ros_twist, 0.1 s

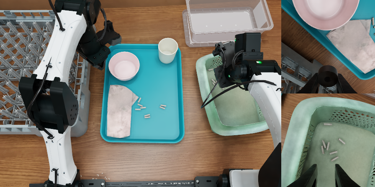R 357 -259 136, 42 -2 -91, 28 -95 15, 20. L 392 157 158, -13 -11 -99, -70 -70 17, 21. Camera 9 19 868, 36 1 -93, -2 -100 -1

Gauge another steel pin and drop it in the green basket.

right_twist: {linear: {x: -0.056, y: 0.217, z: -0.011}, angular: {x: -0.35, y: 0.35, z: 0.93}}
right_gripper: {position: 0.021}
left_twist: {linear: {x: 0.000, y: 0.000, z: 0.000}, angular: {x: 0.00, y: 0.00, z: 0.00}}
left_gripper: {position: 0.000}
